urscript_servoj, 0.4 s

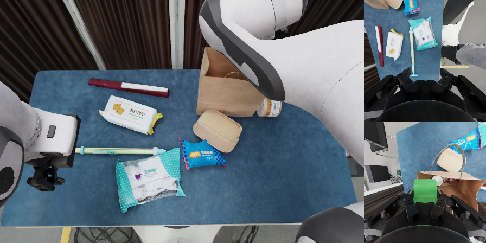R joints 8 16 0 -97 -20 107 153, 622 -232 310, -3 -33 -94, 5 94 -33, 60. L joints 0 -41 0 -154 1 112 45, 328 252 316, 0 2 -100, -100 1 0, 85. Camera 190 -12 869, 39 -1 -92, 0 -100 1
servoj([0.1367, 0.2725, 0.0050, -1.6912, -0.3431, 1.8677, 2.6688]) # right
rq_move(76) # right
servoj([-0.0015, -0.7199, -0.0012, -2.6825, 0.0149, 1.9627, 0.7911]) # left
rq_move(0) # left

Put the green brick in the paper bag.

servoj([0.1547, 0.3080, 0.0071, -1.5991, -0.3421, 1.7950, 2.7137]) # right
rq_move(106) # right
